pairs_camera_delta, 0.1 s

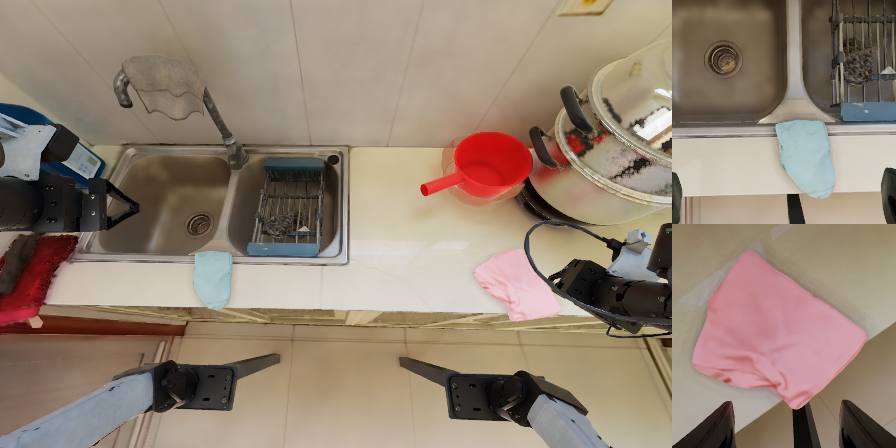R 433 119 450, 20 12 97, 80 54 -24, 53. L -362 -25 368, 3 -2 100, 100 0 -3, 98. Camera 615, -1 -43 -90

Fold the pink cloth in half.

R: position x=+22 y=+43 z=+33 rotation rx=-0.7 ry=+9.3 rz=+20.0 grip=-18
